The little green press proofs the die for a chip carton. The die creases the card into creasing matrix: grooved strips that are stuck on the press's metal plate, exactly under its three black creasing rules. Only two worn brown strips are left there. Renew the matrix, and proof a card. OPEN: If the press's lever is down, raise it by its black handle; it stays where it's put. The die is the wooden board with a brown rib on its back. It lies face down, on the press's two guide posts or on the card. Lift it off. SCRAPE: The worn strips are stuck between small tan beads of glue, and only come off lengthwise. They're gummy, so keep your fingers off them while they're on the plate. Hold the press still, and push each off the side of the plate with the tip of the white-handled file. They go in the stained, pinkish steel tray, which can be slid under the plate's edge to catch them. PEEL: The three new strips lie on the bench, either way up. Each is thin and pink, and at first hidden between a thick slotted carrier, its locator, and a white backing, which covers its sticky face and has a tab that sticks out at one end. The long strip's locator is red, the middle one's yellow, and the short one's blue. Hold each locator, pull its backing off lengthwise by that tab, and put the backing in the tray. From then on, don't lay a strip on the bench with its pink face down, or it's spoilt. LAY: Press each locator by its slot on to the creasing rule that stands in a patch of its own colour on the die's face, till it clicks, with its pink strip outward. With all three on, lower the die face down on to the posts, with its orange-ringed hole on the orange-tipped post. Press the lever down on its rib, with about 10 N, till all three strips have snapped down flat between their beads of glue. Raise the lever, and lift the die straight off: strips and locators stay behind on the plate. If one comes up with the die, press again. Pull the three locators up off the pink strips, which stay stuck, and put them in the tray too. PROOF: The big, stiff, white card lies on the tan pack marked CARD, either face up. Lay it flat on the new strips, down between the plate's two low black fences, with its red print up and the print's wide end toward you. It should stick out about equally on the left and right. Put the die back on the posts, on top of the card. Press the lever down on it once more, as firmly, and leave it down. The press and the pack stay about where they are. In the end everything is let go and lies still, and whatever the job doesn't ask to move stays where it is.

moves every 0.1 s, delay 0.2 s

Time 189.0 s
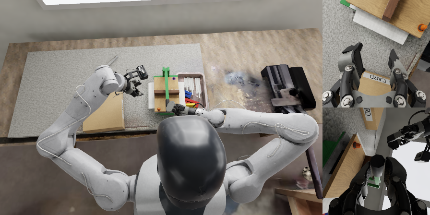C570 R508717331409525533475403504025e623652286 L473717355544587522545500411045e401671277

R500518500506497497500
R500516500505497497500
R501512500502499498500
R502511500
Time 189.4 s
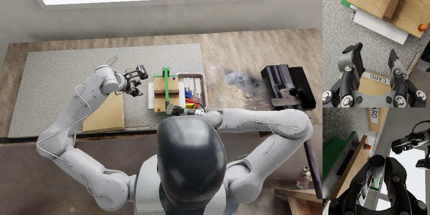C570 R508723331408524530472404492025e621655290 L473716355544587522545500411045e401671277

R503511499498501498500
R503511499498500497500
R503511499498500497500
R503511499498501497500
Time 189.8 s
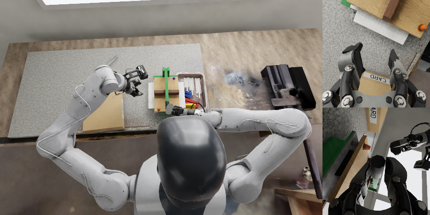C570 R508723331407523530473404490026e620655291 L472716355544587522545500411045e401671277

R503511499498501497500
R503511500498500497500
R503511500499500497500
R503511499
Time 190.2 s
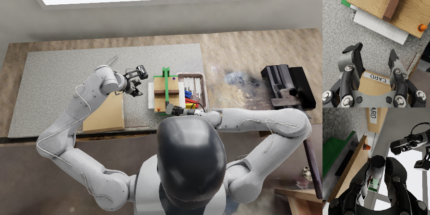C570 R508723331407523530473404491026e620655291 L472716355544587522545500411045e401671277

R503511499498501498500
R503511499498501498500
R503511499498501497500
R503511499498501497500
